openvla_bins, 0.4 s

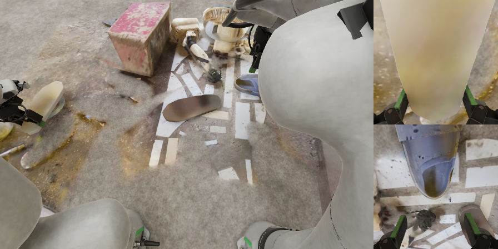R 260 -244 729, -5 44 90, -18 88 -44, 90. L -625 0 747, 7 44 90, 100 3 -9, 84. Camera 700, -4 -44 -90

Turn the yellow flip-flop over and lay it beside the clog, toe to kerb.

126 125 114 130 112 135 255 149 110 100 124 135 106 123
